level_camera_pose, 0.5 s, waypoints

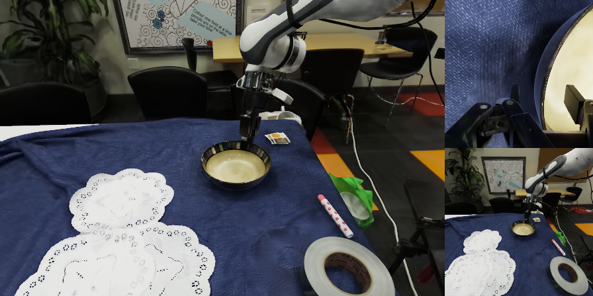R 70 425 638, -17 90 -41, -38 -44 -81, 50. Camera 479, -1 56 83, 100 2 0
R517606409483590459462456419050

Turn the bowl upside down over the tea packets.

R517608409482590461462457418007
